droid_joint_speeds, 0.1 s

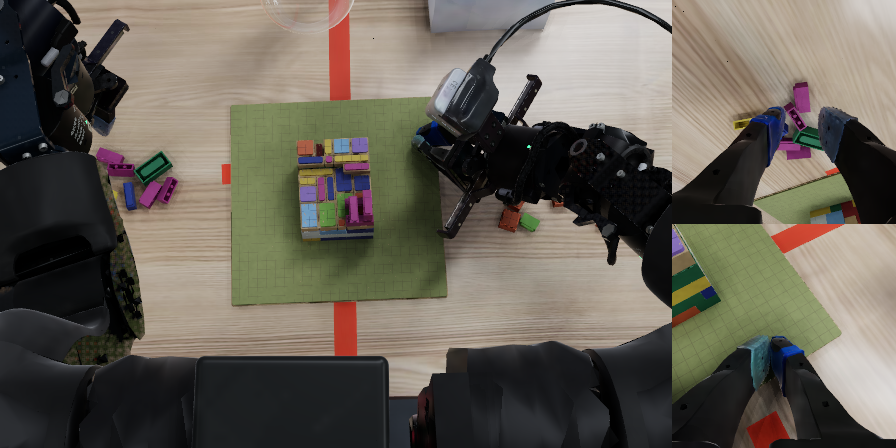R joints 29 28 -68 41 25 27 16, 317 -78 13, 41 67 -62, 85 -53 0, 0. L joints -32 -4 -16 52 -3 42 79, 314 221 41, 0 0 -100, 84 -54 0, 22. Camera -15 -2 849, 29 1 -96, -3 -100 -1

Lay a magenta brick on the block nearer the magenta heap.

[0.00, 0.00, 0.00, 0.00, 0.00, 0.00, 0.00, 1.00, -0.09, 0.03, -0.11, -0.30, -0.09, -0.07, -0.36, 0.77]
